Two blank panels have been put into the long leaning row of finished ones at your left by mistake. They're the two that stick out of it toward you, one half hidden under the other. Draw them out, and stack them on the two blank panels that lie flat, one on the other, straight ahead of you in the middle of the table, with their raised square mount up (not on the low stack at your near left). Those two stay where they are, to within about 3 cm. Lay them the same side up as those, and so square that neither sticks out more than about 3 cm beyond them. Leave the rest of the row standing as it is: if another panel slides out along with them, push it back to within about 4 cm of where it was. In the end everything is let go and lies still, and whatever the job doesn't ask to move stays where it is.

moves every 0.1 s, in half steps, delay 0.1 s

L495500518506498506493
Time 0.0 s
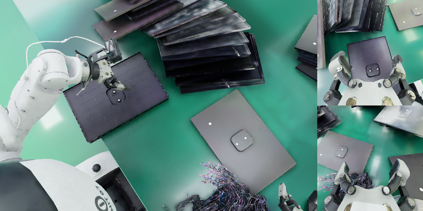C573 R610687237550556566579500439121e512679164 L471686341576560525532499405120e376672267

L490498539510494511493
L486496555514492516485
L484494566518490521488
L485494569519490522483
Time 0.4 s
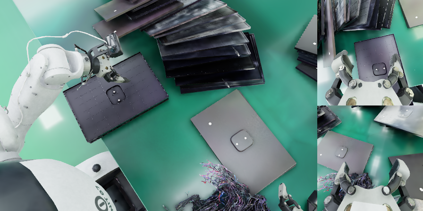C573 R610687237550556566579500439121e512679164 L468686351566566536537513408104e377672273

L488494568519492519488
L485494569518492521483
L485494569519490522488
L488494568519490522483
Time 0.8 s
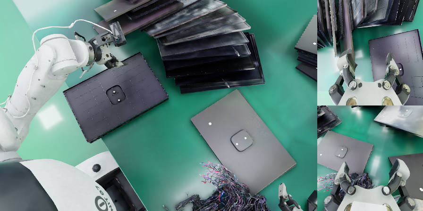C573 R610687237550556566579500439121e512679164 L464685366552569550540532414084e379672284

L486496567518492521488e501486555
L485494569518492521483e501482555
L483496568518490521488
L486496567518490521483
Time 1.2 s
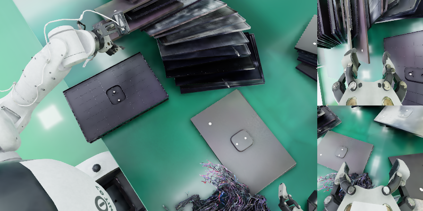C573 R610687237550556566579500439121e512679164 L460684380537569562539549422063e380669293

L486496567518490521488
L488498568519490522484
L488502564518492521489
L495502537509496513494
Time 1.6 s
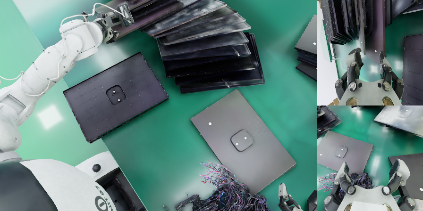C573 R610687237550556566579500439121e512679164 L457684394522564574536565433043e383667301

L499506532508496510494
L499510535510494511494
L500514531507496511500
L501510524506496509500
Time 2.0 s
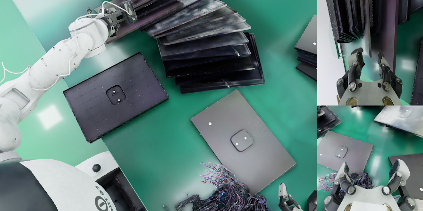C573 R610687237550556566579500439121e512679164 L456686401514561578532572438037e385666305

L501504517506498506500
L504506512504498505500
L501506513504498505500
L502508511
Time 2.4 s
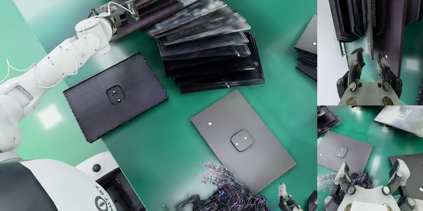C573 R610687237550556566579500439121e512679164 L456687404510559580530575441037e387665307

L502506511503498502500
L501504510505498503500
L504506509
L502506508502498504500
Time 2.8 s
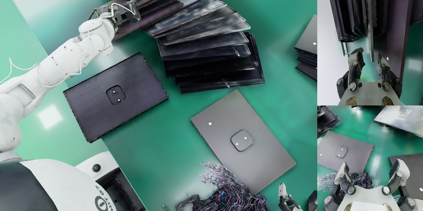C573 R610687237550556566579500439121e512679164 L456688406509557582530577443037e388665308

L501502506
hold
hold
hold
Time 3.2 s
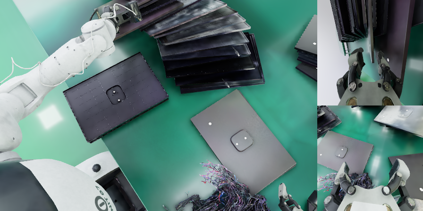C573 R610687237550556566579500439121e512679164 L456689406507557582529578444037e390665309

L499510516
L501522532
L500528538500500500492
L500528538500500500493
L499524532
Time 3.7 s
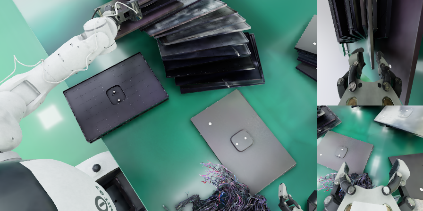C573 R610687237550556566579500439121e512679164 L457694413507557582529578444031e392665310

L500512519
L502510515500500500495
L501510517500500500495
L499510516
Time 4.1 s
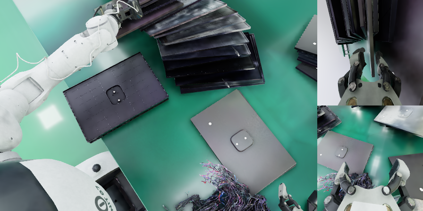C573 R610687237550556566579500439121e512679164 L457697417507557582529577444027e394664312

L500508514
L501506513
L501506510
L501504510
